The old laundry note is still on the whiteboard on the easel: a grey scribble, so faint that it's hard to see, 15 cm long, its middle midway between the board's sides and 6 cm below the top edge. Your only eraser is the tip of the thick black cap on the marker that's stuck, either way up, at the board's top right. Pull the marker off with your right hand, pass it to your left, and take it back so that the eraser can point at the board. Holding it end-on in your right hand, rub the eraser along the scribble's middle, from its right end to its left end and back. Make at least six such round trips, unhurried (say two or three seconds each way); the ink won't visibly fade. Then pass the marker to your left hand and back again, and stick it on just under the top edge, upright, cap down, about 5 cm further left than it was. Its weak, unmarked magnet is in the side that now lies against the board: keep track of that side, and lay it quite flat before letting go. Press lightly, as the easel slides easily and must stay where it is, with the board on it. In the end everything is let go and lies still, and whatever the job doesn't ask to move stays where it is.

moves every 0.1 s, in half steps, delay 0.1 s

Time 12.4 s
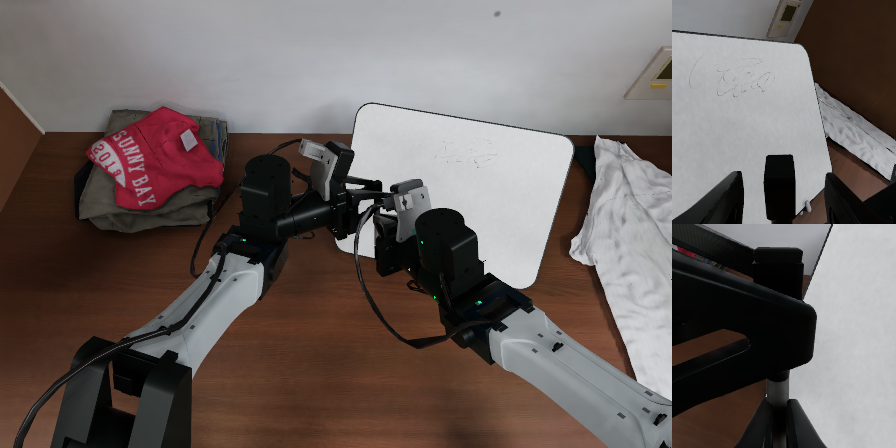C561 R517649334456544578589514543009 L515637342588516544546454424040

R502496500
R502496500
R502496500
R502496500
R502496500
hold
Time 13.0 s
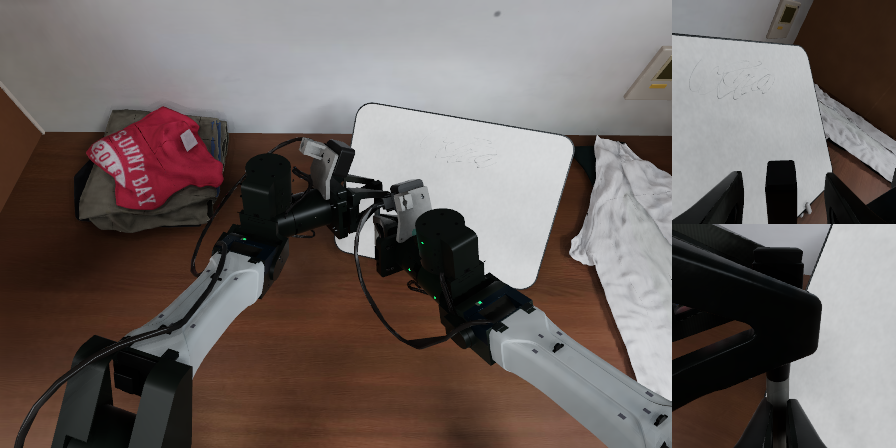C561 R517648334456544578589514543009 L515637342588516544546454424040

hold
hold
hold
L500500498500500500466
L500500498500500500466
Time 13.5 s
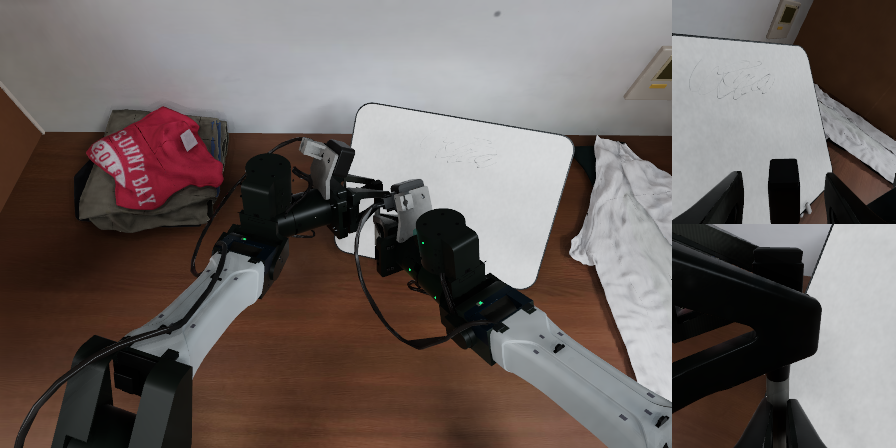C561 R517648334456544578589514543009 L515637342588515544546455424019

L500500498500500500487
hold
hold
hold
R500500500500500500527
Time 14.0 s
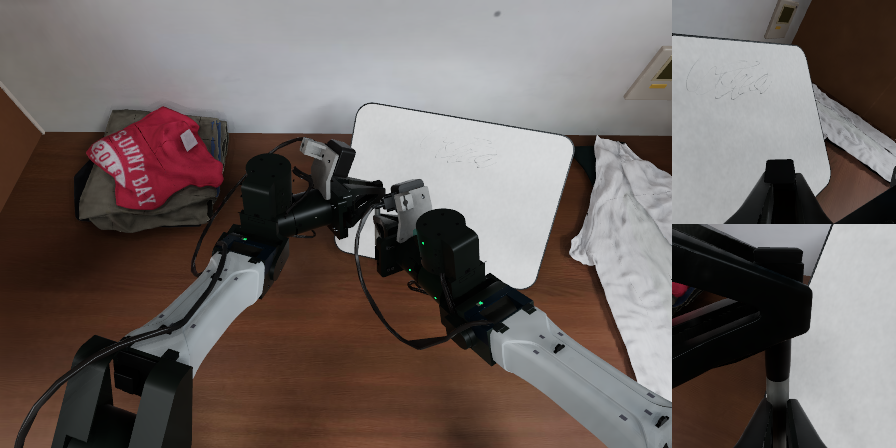C561 R517648334456544578589514543009 L515637342589515544546454424011

R500500500500500500527
R500500500500500500515
hold
hold
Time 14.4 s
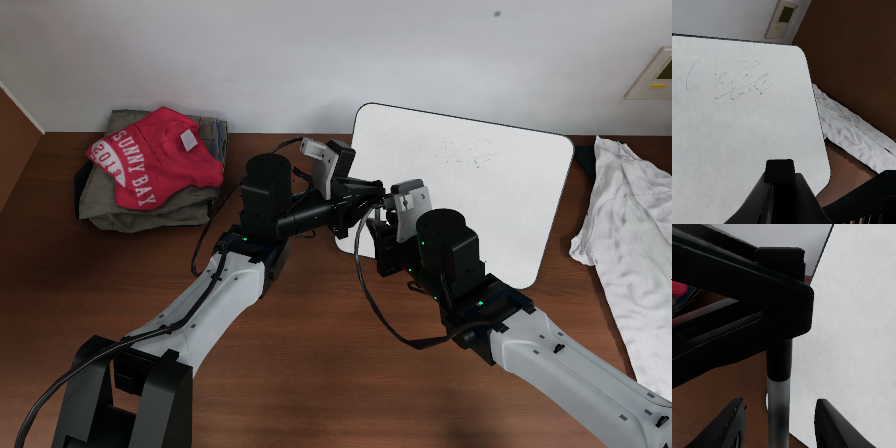C561 R517648334456544578589514543035 L515637342588515544546454424011

hold
R508492490
R513486477
R524468459 L500500500482498491490
R532456448 L500502500463494482490
R530456455504500502500 L500502500455492480490
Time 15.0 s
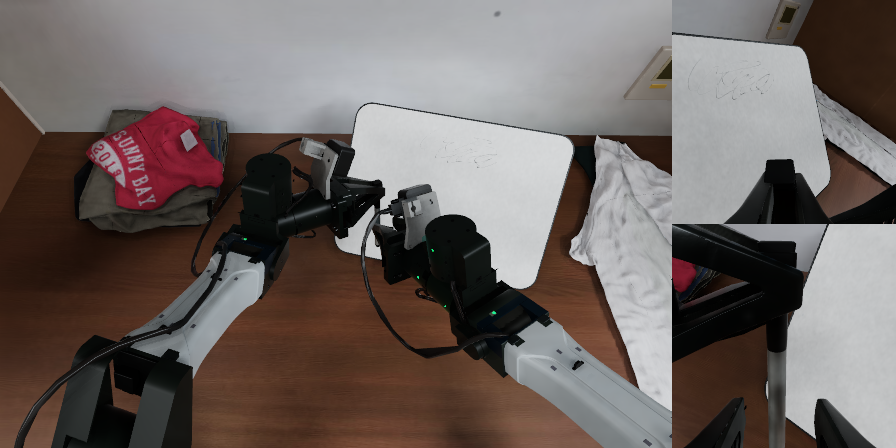C561 R521644328456545578589514543035 L515636342588515544546449427011

R528450459 L500504498435490471490
R530454459 L500504498418488464490
R528456465 L500504498416488462490
R525436473 L500504498408486456490
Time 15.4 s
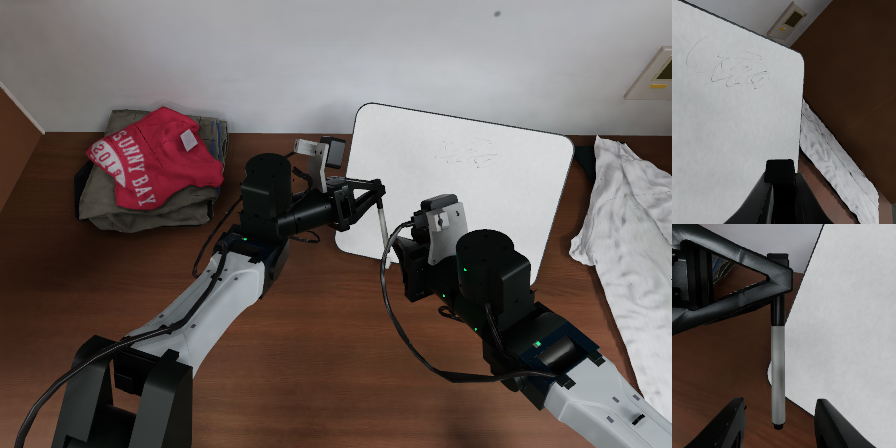C561 R526637319455545577589513543035 L515637342588516545539423450012

R527422479504498504500 L500504498398484453490
R522416491508500506500 L500504498410486458490
R514412499512500509500 L500504498400486455490
R508426502508500506500 L500504498387484449490
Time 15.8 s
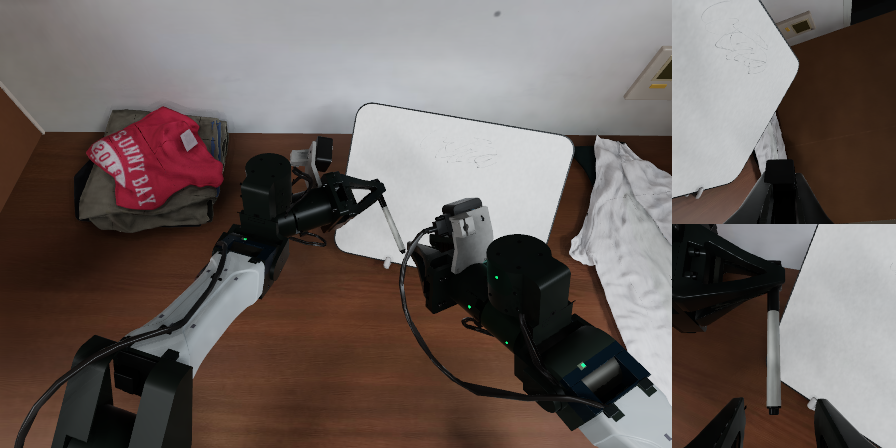C561 R530629315455545577589514544035 L515637342588517544523403492012

R504450506517488483500 L500504498389484449490
R500458508530478463500 L500502498396484451490
R500466510547462434500 L500502498426490468490
R500468510558452413500 L500504498455494480490
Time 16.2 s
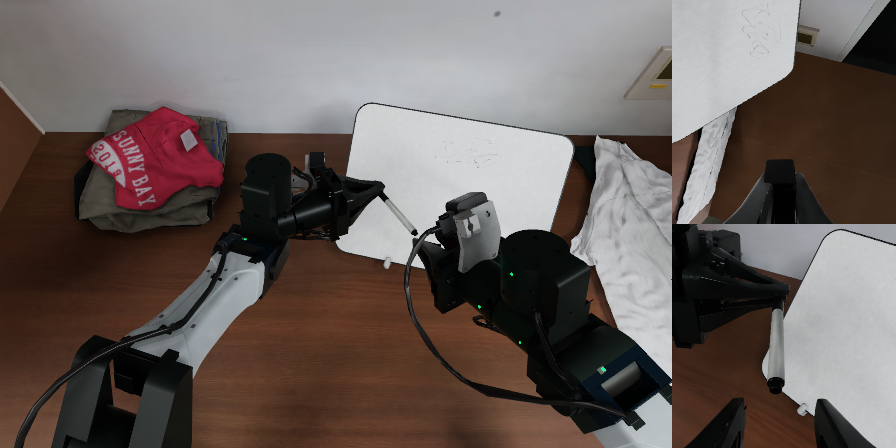C561 R531627315454545577585497553035 L515637342588518543499408539012

R500468510567444399500 L500502498475498489490
R500468510571440390500 L500502498486498495490
R500468510573438388500 L500502498490500496490
R500468510575438386500 L500502498494500498490
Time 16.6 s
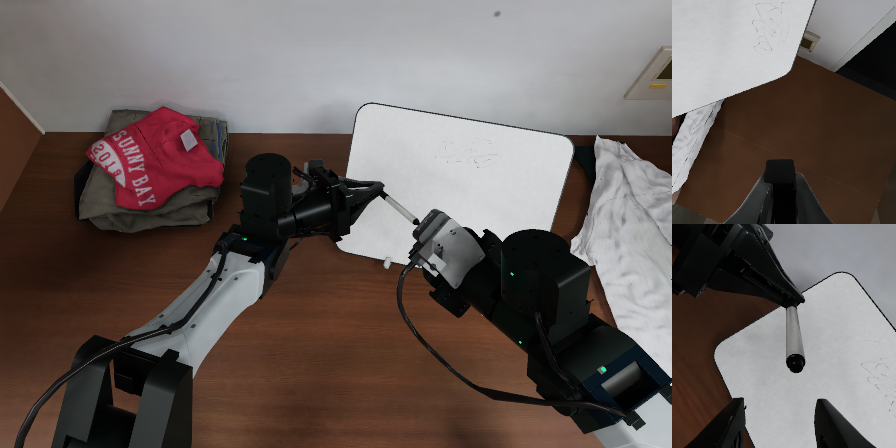C561 R530626315454546576550442565035 L516637342588518543495412547012

R500468510567444399500
R500468508560450411500
R495472518543466442500
R489478529526482467500
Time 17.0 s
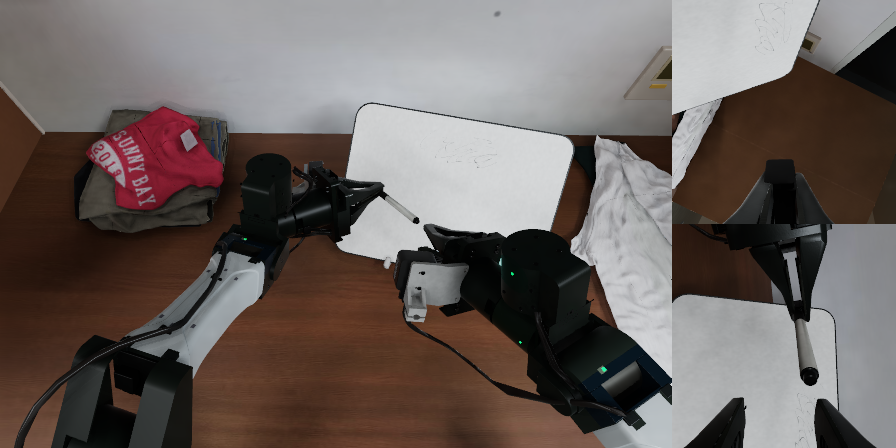C561 R529625315454546576499414551035 L515637342588518543494413549012

R482486539515492485500
R478494543508496494500
R480494541506500498500
R485484531506500502500
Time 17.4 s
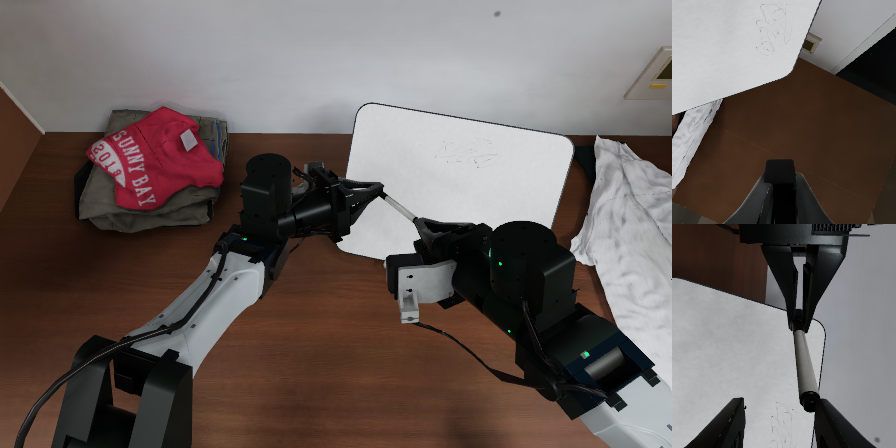C561 R527626319454546576491412547035 L515638342588519544494413549012

R485486531 L506498494
R485490531 L510496492500506498490
R484492533 L510496490500506498490
R484494533 L513496485502508498490
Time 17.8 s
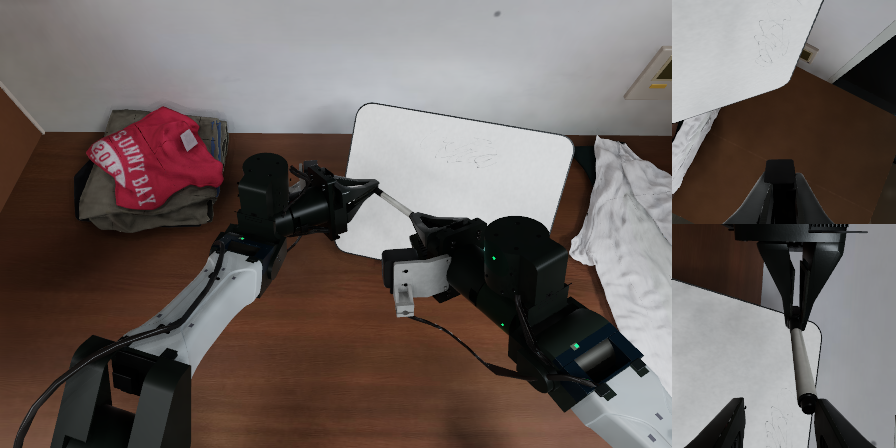C561 R526626321454544577491412546035 L513638344586519547493413549012

R482496535 L515496483502510498490
R482498535 L517496481502512498490
R483498531 L519496479502514498490
R485494527 L521496477502514498490
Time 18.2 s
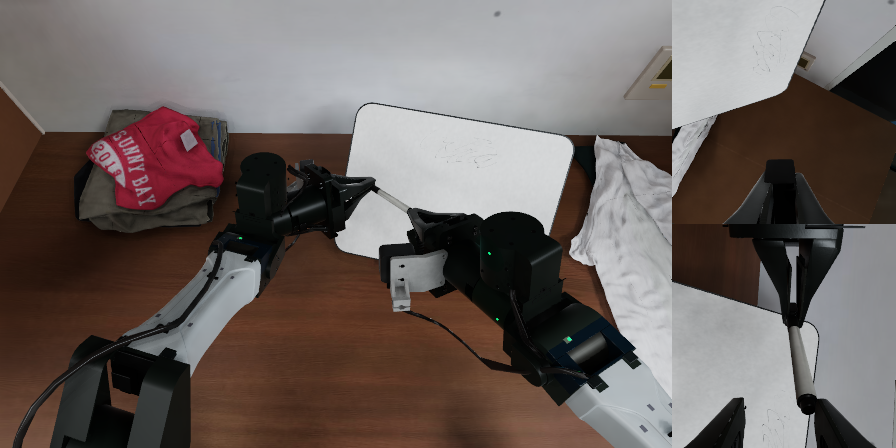C561 R525626322454544577491411545035 L512638345585520549491413549012

R487496525 L525496475502516498490
R487496525 L525496475502516498490
R487496523 L525494475502516498490
R487496523 L525496475502516498490
R487496523 L525496473502516498490
R487498523 L525496473502516498490
R487498523 L525494473502518498490
R487498523 L525496473502518498490
R487498523 L525494473504518498490
R487498523 L525494473504518498490
R487498523 L525496473502518498490
R487498523 L525496473502518498490
R491494514 L525494473504518498490
R498488504 L525494473504518498490
R500486498500500500521 L525496473502518498490
R504482494500500502521 L525496475502516498490
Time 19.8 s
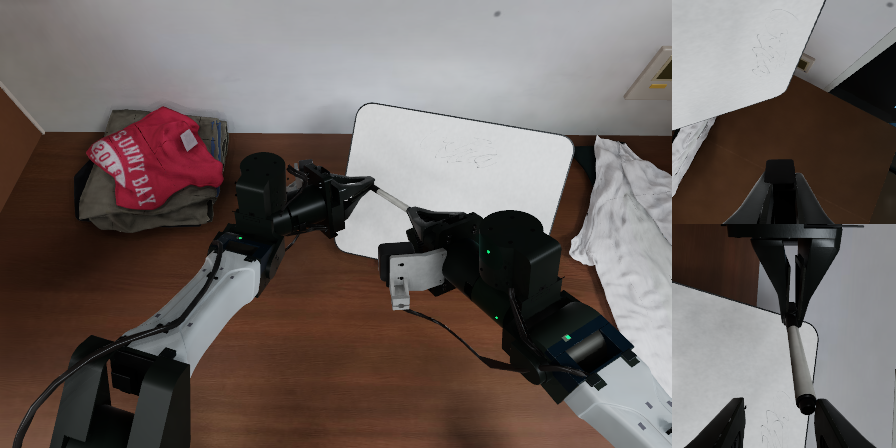C561 R526626321454545577491412546051 L516638341589518542494414550012

R500484500500500502509 L510496490502508500490
R500480502 L477502521502488502490
R498480504 L471504531502482504490
R498480506 L473504531502482504490
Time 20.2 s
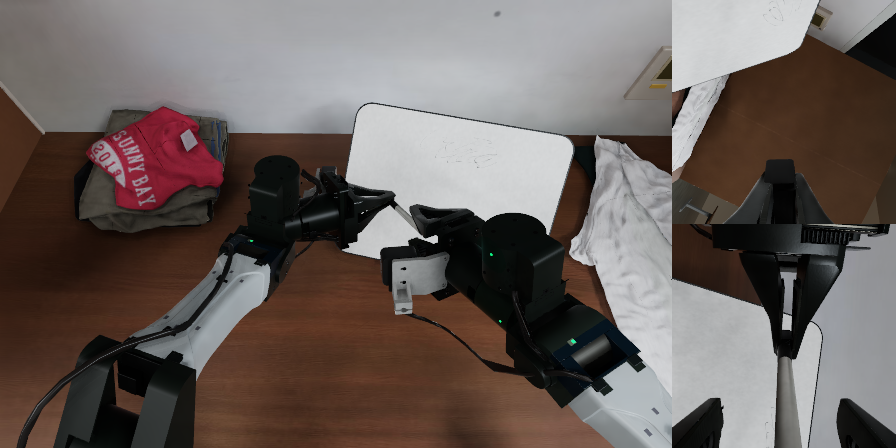C561 R526627321454545577490412547056 L519637338592517536497413550012

R494482510 L479504527500484504490
R493484516 L487502519500488502490
R491488520 L493500512500492502490
R487490525 L496500506
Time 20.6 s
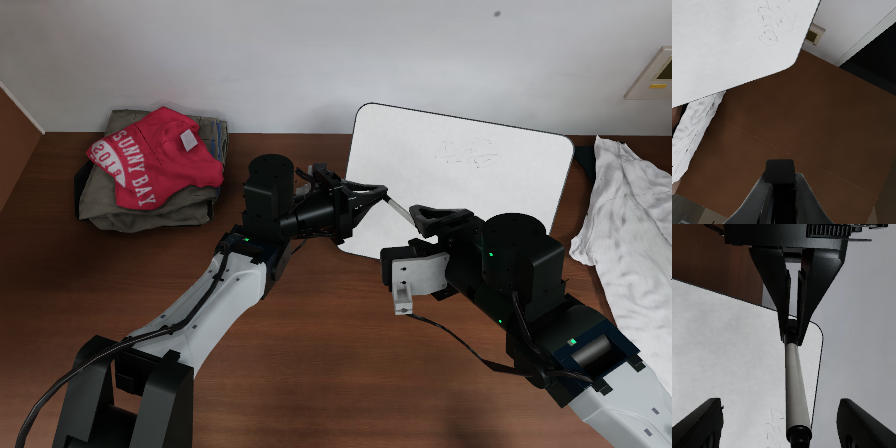C561 R526627321454545576490412546056 L517637341589518541495413549012

R487492527
R489488523
R489486523
R489486525
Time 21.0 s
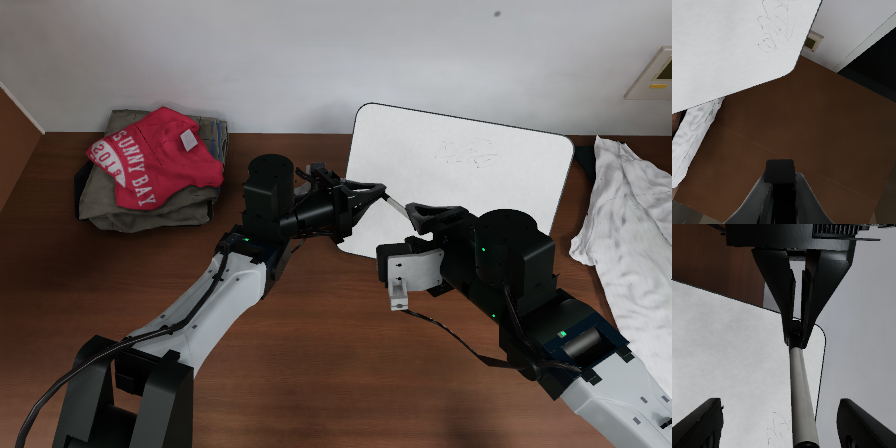C561 R525628323454546576490412547056 L516638341589519542495413549012

R489486523
R491488518
R493484514 L500496500
R493482514
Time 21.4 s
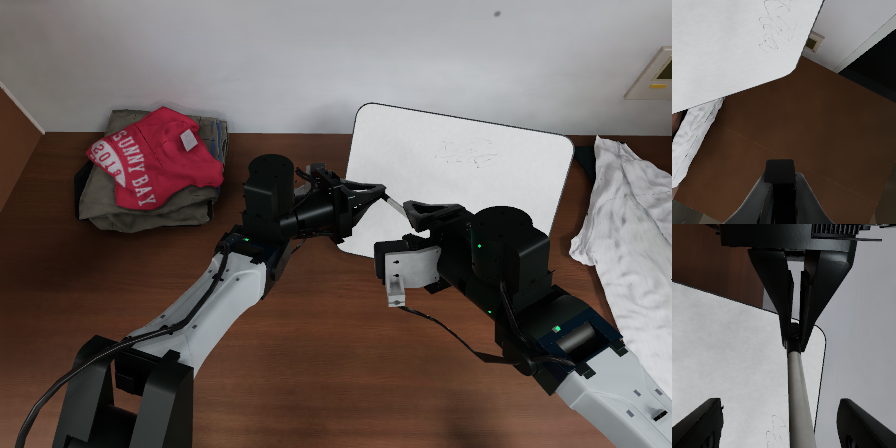C561 R524629324454546576490412547056 L516638341589519542495413549012

R495482514 L500496500
R495482514 L502496500
R496488510
R498494506
R500498504
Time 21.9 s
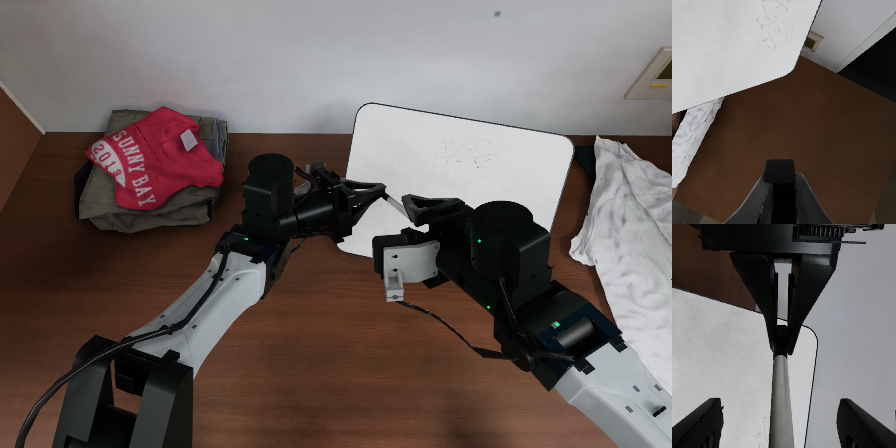C561 R524627325454544577491411545056 L516637341589519542495413549012

hold
hold
hold
R500500500500502500460
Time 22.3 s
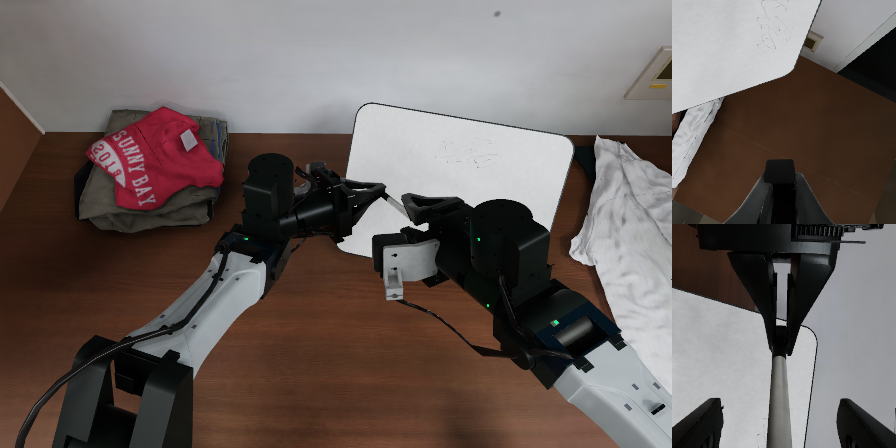C561 R524626325454544577491411545056 L516637341589519542495413549012

R500500500500502500460
R500500500500502500472
R500500500500502500490
hold
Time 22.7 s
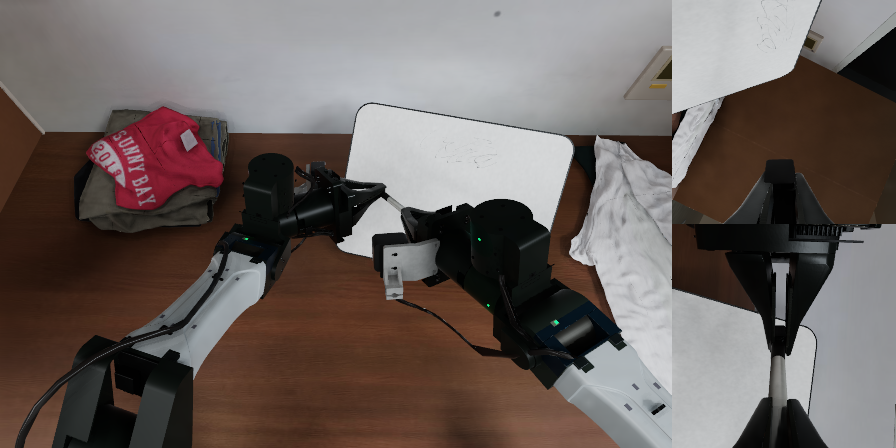C561 R524626325454544577492411545009 L516637341589519542495413549012

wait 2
L500500498500500498529
L500500498500500498529
L500502498500500500519
hold
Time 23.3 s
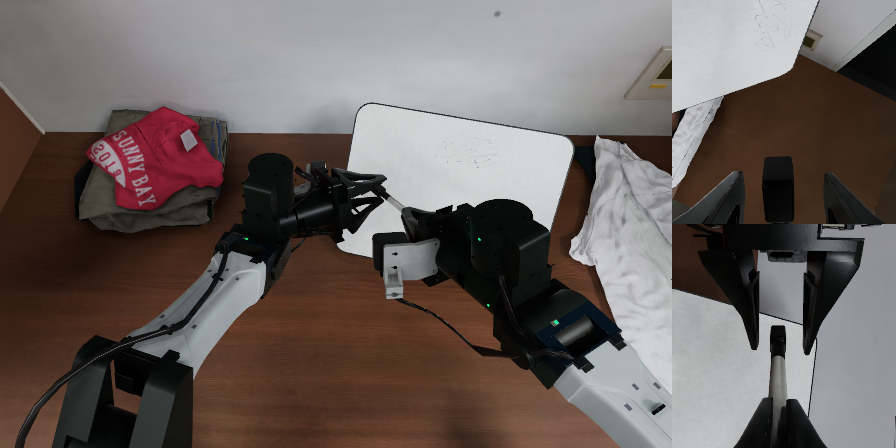C561 R524626326454544577492411546009 L516637341589518542495413548039

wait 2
L494502496
L490502494
L475498489
L463496482
R502500502500502502500 L447496471504500506500
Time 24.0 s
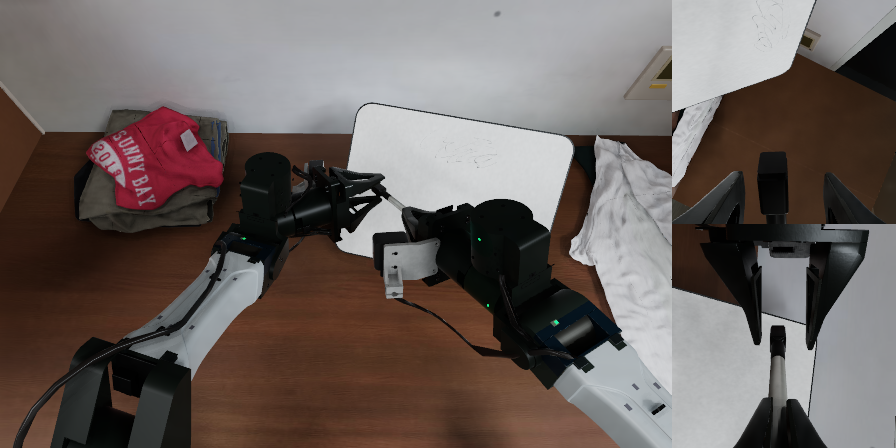C561 R524626326455544578492411546009 L514635341589517543494412548039

R504500502498506506500 L438502463511500512500
R512500505495514514500 L434502461525500519500
R520502509491524520500 L432502459537500524500
R529506513487530529500 L432502459543500530500
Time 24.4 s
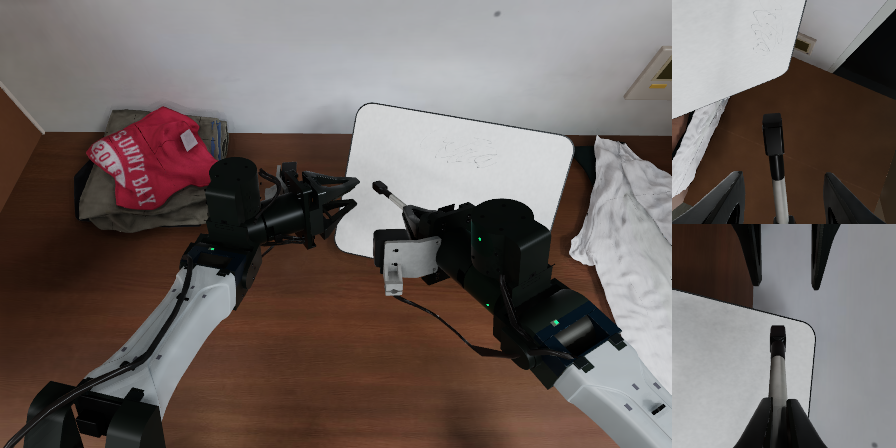C561 R525626326456543579499412547009 L503633336586519547499408539039

R537508516486536533500 L432504459546500532500
R549512520484540537500 L432504461548500534500
R559514525482542537500 L434506461548500534500
R565518527480542537500 L434508461548500536500
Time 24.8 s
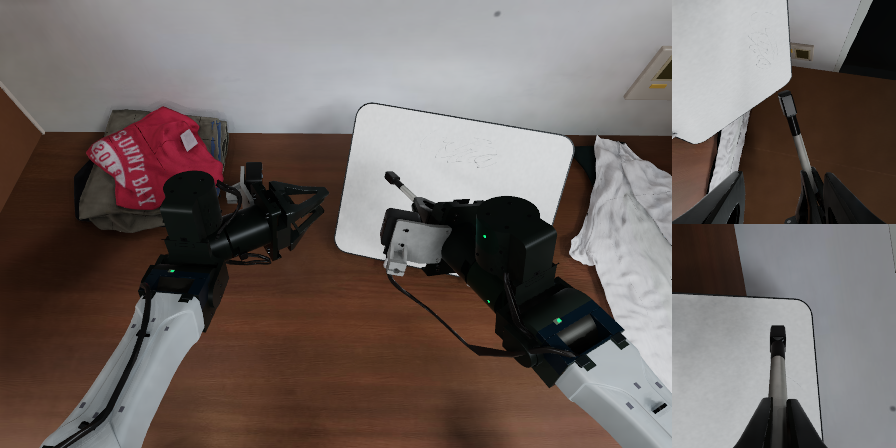C561 R530625330464540584522416550009 L491630331582520553513402517039

R565520527480542537500 L434508461548500536500
R563520527480542537500 L438508463548502536500
R563516527482542539500 L442508465548502536500
R561508529484540539500 L455512470546502534500
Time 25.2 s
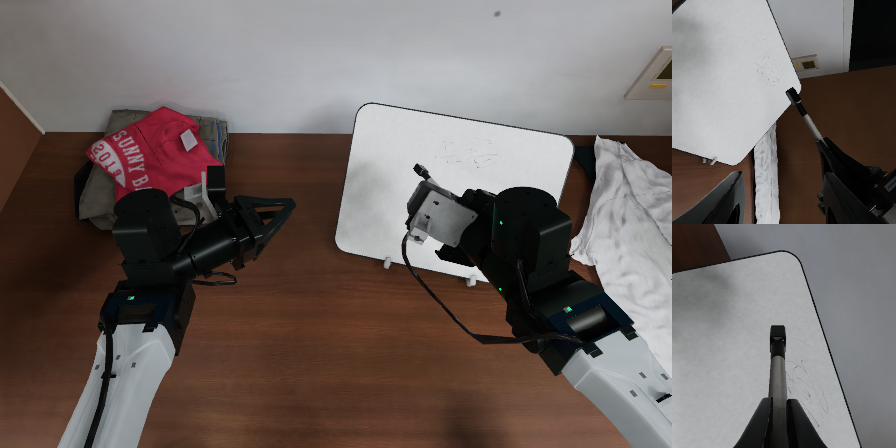C561 R541627334475543587546427550009 L479628326577519561529405493039

R562502531486540539500 L463514474546502534500
R562502531486540539500 L477518479537502530500
R561504529486542539500 L483518485531502525500
R561506529486542539500 L492516490519502517500
